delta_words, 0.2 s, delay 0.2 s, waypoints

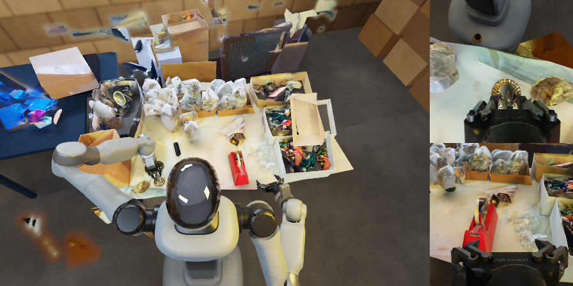R 299 1189 506, -22 58 78, 96 -2 29, 102. L -312 1303 546, 6 98 -16, -94 0 -35, 33. Camera 1368, 2 86 52, 100 -2 0

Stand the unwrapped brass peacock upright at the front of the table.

L left 1 up 30 near 1 tipaway 0 close 24
